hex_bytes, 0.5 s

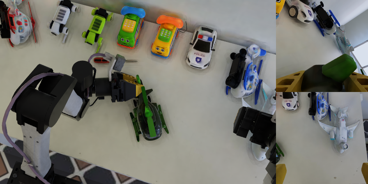R 285 736 155, 14 88 46, 95 2 -31, 94. L 2 993 331, 99 14 10, 17 -78 -60, 44. Camera 1061, 0 95 30, 100 0 0

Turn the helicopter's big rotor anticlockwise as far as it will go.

8008008008008008000007FC8048008008008005F1
